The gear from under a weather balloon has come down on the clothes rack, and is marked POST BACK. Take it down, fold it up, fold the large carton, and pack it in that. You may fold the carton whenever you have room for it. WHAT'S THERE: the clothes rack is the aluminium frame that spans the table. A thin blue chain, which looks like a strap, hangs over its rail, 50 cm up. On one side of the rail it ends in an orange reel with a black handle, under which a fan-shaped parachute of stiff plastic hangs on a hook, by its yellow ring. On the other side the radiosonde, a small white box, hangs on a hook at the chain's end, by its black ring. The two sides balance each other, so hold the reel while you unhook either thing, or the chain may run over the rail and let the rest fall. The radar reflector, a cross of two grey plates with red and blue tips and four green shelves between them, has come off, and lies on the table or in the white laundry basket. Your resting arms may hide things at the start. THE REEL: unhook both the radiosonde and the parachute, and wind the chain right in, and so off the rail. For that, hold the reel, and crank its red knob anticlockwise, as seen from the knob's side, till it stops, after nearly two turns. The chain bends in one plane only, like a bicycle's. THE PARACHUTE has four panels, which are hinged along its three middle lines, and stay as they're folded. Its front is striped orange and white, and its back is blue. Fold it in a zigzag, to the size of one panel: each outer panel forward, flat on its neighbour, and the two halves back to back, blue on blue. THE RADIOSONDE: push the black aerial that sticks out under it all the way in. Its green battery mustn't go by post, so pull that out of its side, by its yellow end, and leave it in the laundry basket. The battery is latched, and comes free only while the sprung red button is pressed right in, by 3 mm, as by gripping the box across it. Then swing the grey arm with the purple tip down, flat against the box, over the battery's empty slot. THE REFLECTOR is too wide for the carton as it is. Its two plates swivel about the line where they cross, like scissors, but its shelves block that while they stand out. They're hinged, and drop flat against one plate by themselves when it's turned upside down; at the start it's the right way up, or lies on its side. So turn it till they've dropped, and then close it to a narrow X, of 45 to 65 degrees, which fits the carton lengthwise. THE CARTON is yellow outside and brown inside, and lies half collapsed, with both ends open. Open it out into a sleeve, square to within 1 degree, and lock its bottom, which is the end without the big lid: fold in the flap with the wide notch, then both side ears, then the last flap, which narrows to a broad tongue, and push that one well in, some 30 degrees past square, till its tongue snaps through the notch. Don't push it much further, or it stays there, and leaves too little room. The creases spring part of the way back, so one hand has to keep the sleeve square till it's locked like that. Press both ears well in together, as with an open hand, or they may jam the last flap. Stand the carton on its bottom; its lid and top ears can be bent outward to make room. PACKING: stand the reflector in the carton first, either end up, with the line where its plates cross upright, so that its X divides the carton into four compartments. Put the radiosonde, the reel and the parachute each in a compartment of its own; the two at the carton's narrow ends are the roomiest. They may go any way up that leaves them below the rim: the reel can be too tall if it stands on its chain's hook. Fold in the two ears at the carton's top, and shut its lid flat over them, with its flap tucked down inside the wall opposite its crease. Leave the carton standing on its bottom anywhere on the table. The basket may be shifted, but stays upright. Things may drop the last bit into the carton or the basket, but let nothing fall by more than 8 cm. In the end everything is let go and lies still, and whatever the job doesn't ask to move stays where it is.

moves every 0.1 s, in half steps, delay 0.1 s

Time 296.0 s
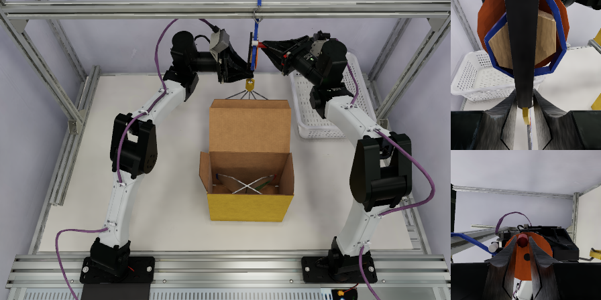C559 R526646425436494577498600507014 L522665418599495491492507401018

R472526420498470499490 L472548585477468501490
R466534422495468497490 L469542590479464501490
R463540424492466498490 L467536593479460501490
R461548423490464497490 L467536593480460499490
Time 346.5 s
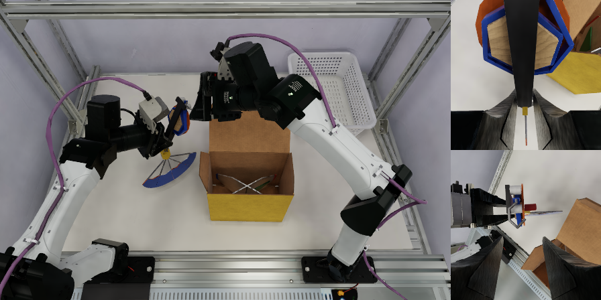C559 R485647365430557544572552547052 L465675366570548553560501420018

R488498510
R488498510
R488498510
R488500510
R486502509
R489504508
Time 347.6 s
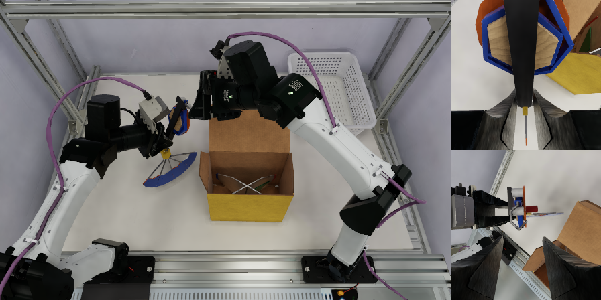C559 R484646365430556544571552547052 L465674366570548553559501420018

R492506507
R493504505
R494502503
R494502503
R483506507502498501500
R472510510503498499500
R461514514503496499500
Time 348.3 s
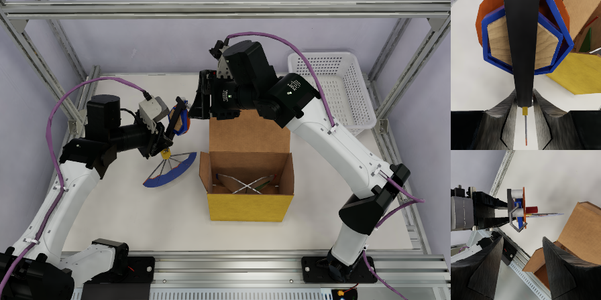C559 R484647366430556544571552547052 L465674366570548553559501420018

R457518514505496498500
R459520515504496497500
R460520516
R463516519
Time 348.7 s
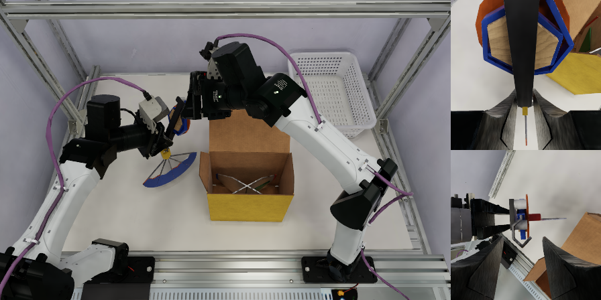C559 R478649368430556544571552548052 L465674366570548553559501420018

R467518517
R472516515
R479510510
R480504508
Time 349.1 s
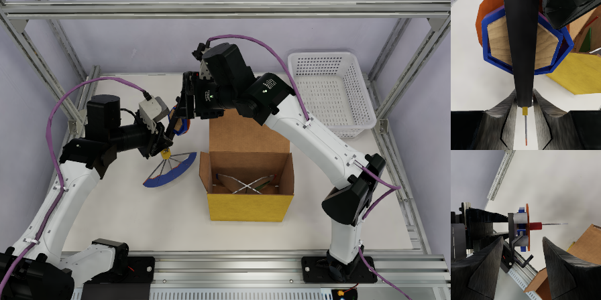C559 R475652370430557544572551548052 L465674366570548553559501420018

R480504508
R478508509
R478512509
R478514507
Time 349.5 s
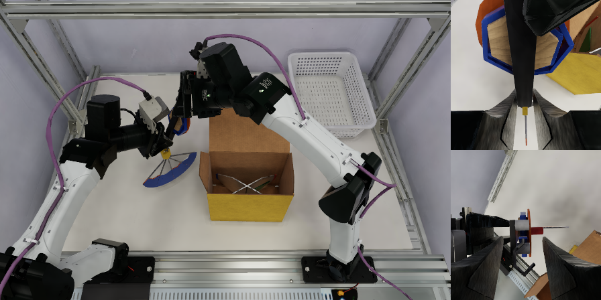C559 R473653371430556544571551548052 L465674366570548553559501420018

R484510505
R487504503
R490500502
R491500500
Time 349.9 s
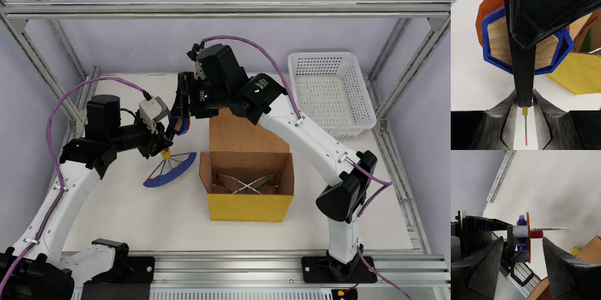C559 R472654372430556544571551548052 L465674366570548553559501420018

R491500500
R491500500
R491500500
R491502500
R491504500
R491504500
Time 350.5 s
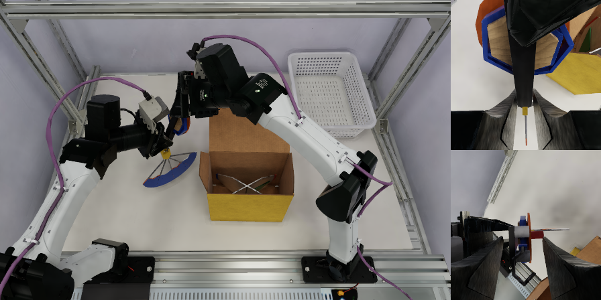C559 R472654372430556544571551548052 L465674366570548553559501420018

R491504500
R491504500
R491506500
R491506500
R494506499
R496504500
R496502500
R496502500
R496502500
R496502500
R496502500
R496502500
R496502500
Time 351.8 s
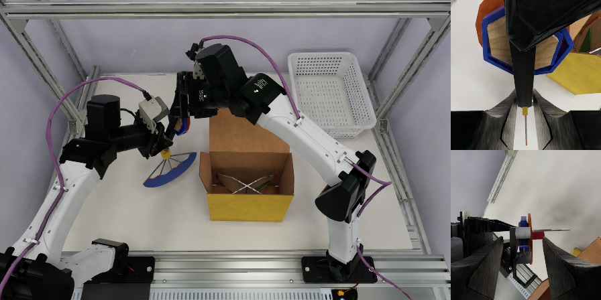C559 R471654372430556544571551548052 L465674366570548553559501420018

hold
hold
R502498501502498501460
R502498501502498501460
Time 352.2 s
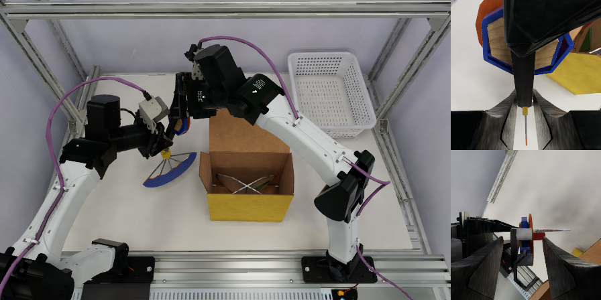C559 R470654372430556544571551549047 L465674366570548553559501420018

R502500501502500501460
R502500501499500502477
R503500499499500502477
R502500501499500502477
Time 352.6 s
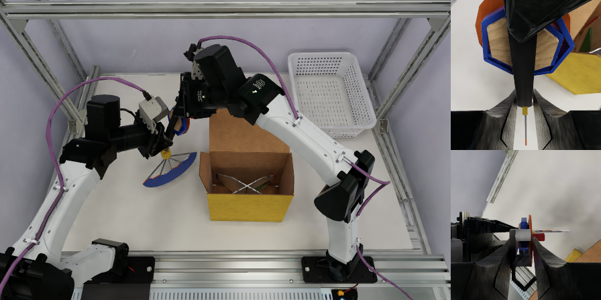C559 R470654372429556544571550550024 L465674366571548553559501420018

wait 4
L500500500500500500522
L500500500500500500522
L500500500500500500521
hold
R502494501 L501506498
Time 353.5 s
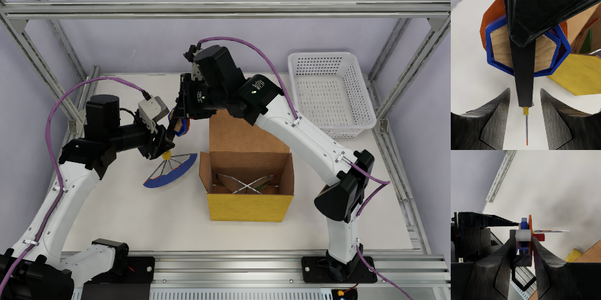C559 R470655372430556544571550550024 L465674367571547553559502420039

R502492501 L501506498
R502492501 L501506498
R503492499 L496504495
R504492500 L491500491
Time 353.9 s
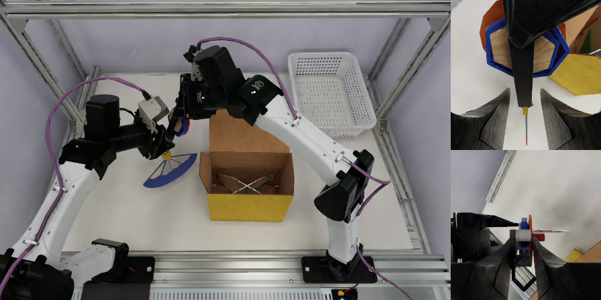C559 R470655372430556544571550550024 L465673367571547553559502420039

R503492499 L473496479
R504492500 L458492465498500499500
R504490500 L444508455500502496500
R504490500 L449526451500506491500
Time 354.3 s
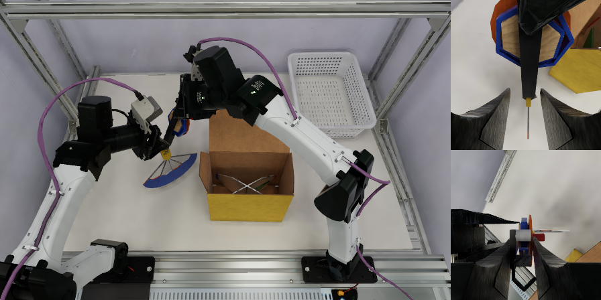C559 R470656372430556544571550550024 L460672365570545556562502421039

R504490500 L465542455497510492500
R503490499 L483554464495514493500
R503490499 L494550472497514492500
R504490500 L496546478497512492500
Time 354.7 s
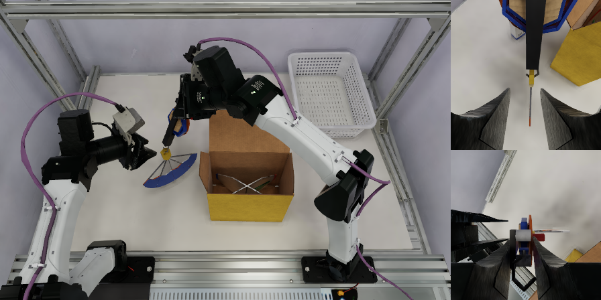C559 R470656372430556544571550550024 L453676361571542556562501421039

R504490500 L495536484499510493500
R504490500 L497522489503508495500
R504490500 L497520492503508495500
R504490500 L498522490503508495500
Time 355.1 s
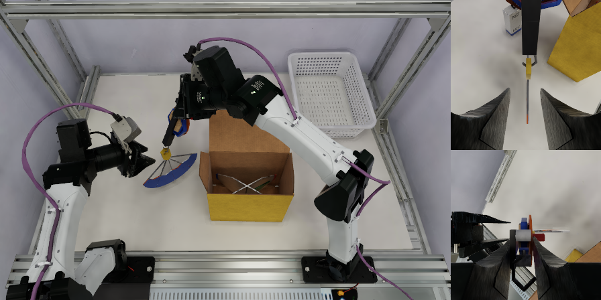C559 R470656372430556544571550550024 L451681359574540555560499420039

R503490499 L497522492503506495500
R504490497 L497522492503506495500
R502490496 L499516493502506496500
R503490499 L501510494499506497500
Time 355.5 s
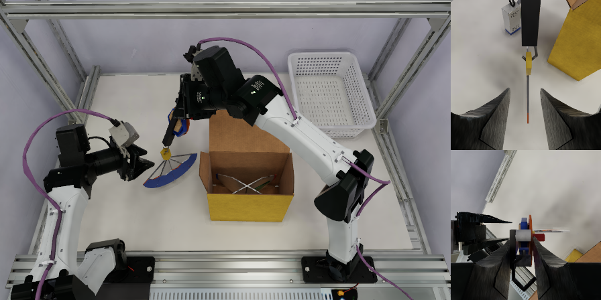C559 R470656372430556544571550550024 L450684358575538554559499419039

R504490497 L503506495
R503490499 L504508493
R504490497 L503508495
R504490497 L503508495
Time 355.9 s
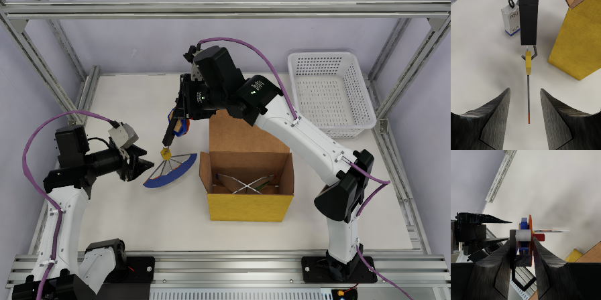C559 R470656372430556544571550550024 L450684358576537554558501419039

R503490499 L503510495
R504490497 L503508495
R503490499 L503508495
R504490497 L503508495
R504490497 L503508495
R504490497 L503510495
R504490497 L503510495
R504490497 L501508494
R504490497 L501508494
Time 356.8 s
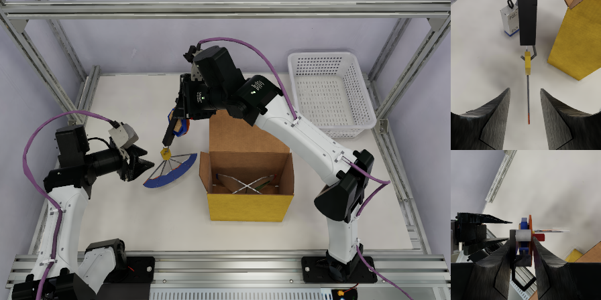C559 R470656372430556544571550550024 L450684358576536554557501418039

R504490497 L501508494
R504490497 L501508494
R502490496 L501508494
R502490496 L501508494
R502492496 L501508494
R503492499 L500508496
R504492497 L500508496
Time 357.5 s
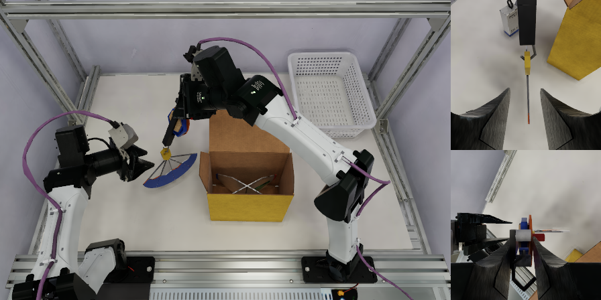C559 R470656372430556544571550550024 L450684358576536553557500418039

R502492496 L502506496
R502492496 L501504498
R502492496
R503490499
R502492496 L510508503
R502492496 L517514507
R502490496 L523518512500500500500
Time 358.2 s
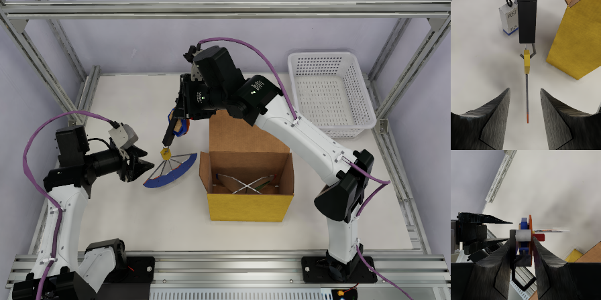C559 R470656372430556544571550550024 L451685358577537553557499418039

R503492499 L525520517
R503492499 L523516525502494501500
R501490498 L520514531502490501500
R502490496 L519512532502490501500
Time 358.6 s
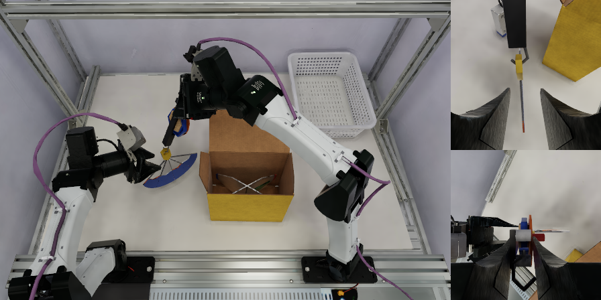C559 R470656372430556544571550550024 L455688358579536550554498416039

R502490496 L517510533502490501500
R501492498 L513508531502490501500
R502492496 L507504526502490501500
R502490496 L506504523502490501500
